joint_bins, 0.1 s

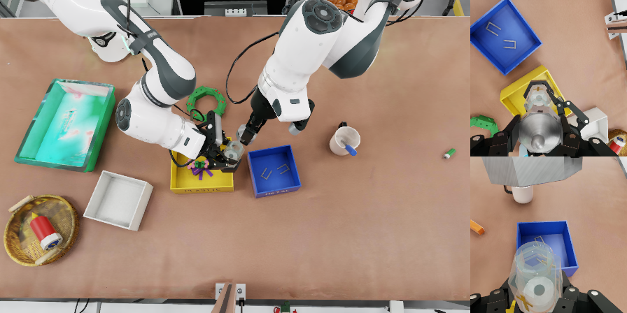R joints 20 32 20 -93 40 143 -91, 573 12 230, 0 68 -74, 99 9 9, 55. L joints -57 18 21 -89 -17 124 -91, 567 59 362, 18 -29 -94, 85 -44 30, 51. Camera 860 33 1039, -32 -1 -95, 0 100 -1

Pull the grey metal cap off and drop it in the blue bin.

124 127 130 127 131 120 126 43 127 124 128 120 129 130 134 32
